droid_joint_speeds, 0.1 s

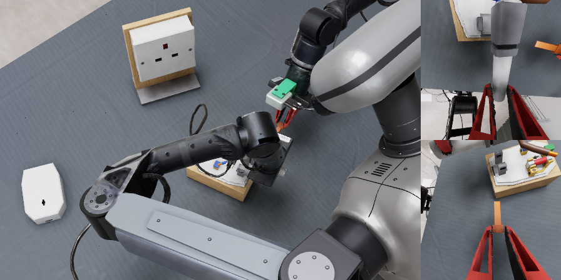R joints 24 138 -55 -5 -58 -15, 316 -81 109, -15 53 -84, 99 13 -10, 15. L joints -27 157 -37 22 81 -138, 236 27 136, -2 -32 -95, 33 -90 30, 19. Camera -28 461 1132, 36 -33 -87, -68 -73 0

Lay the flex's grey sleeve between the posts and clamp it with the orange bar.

[-0.10, 0.16, -0.40, 0.42, 0.23, -0.86, 1.00, 0.00, 0.00, 0.00, 0.00, 0.00, 0.00, 1.00]
